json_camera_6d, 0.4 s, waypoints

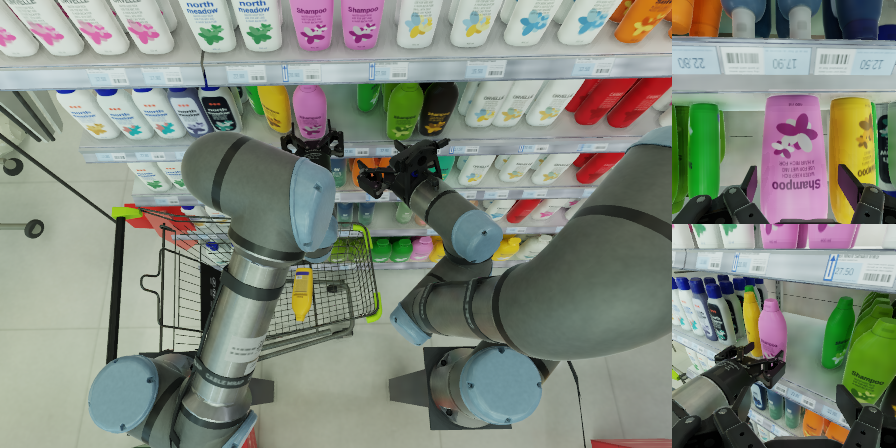R 85 -147 880, -46 -56 69, 86 -48 18, 88. L -61 -243 1028, -9 -86 51, -100 9 -3, 83. Camera 948, -1 -37 -93
{"right": {"position": [0.085, -0.147, 0.880], "rotation": [-0.234, -0.672, -0.703, 0.856, -0.485, 0.178], "gripper": 0.088}, "left": {"position": [-0.061, -0.243, 1.028], "rotation": [0.022, 0.507, 0.862, -0.996, 0.089, -0.028], "gripper": 0.083}}

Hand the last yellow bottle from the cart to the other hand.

{"right": {"position": [0.085, -0.147, 0.880], "rotation": [-0.234, -0.673, -0.702, 0.857, -0.484, 0.178], "gripper": 0.088}, "left": {"position": [-0.066, -0.163, 0.989], "rotation": [-0.018, 0.501, 0.865, -0.990, -0.132, 0.056], "gripper": 0.084}}
